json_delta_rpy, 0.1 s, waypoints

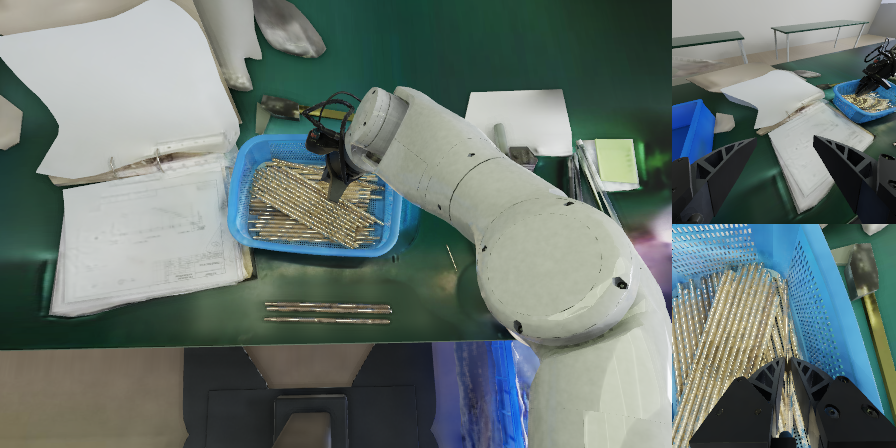R 543 -78 25, 14 36 -92, 95 -31 3, 7. L 365 412 229, 76 -31 -57, -39 -92 -4, 80. Camera 242 -78 769, 26 -1 -96, -2 -100 0

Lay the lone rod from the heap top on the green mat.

{"right": {"rotation": {"roll": -0.5, "pitch": 0.3, "yaw": -0.1}, "grip": 0.00}}
